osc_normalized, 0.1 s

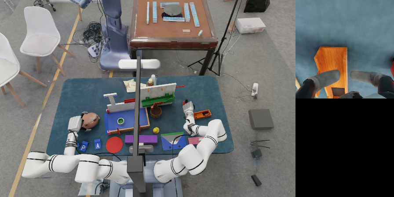R 461 -381 41, -2 -35 -94, 98 17 -8, 15, tips 3 99 118, -12 115 149, -15 79 83, -30 81 74, -49 81 77. L 348 371 192, 42 -64 -64, 90 23 36, 102, tips 11 64 143, 22 157 146, 27 71 84, 38 80 72, 51 86 60. Camera -151 -24 1290, 52 -2 -85, -4 -100 0

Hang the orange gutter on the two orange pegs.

[0.003, -0.002, -0.017, 0.000, 0.000, 0.000, 0.57, 0.000, 0.000, 0.000, 0.000, 0.000, 0.000, 0.000, 0.000, 0.000, 0.000, 0.000, 0.000, 0.000, 0.000, 0.000, 0.000, 0.000, 0.000, 0.000, 0.000, 0.000, -1.00, 0.000, 0.000, 0.000, 0.000, 0.000, 0.000, 0.000, 0.000, 0.000, 0.000, 0.000, 0.000, 0.000, 0.000, 0.000]
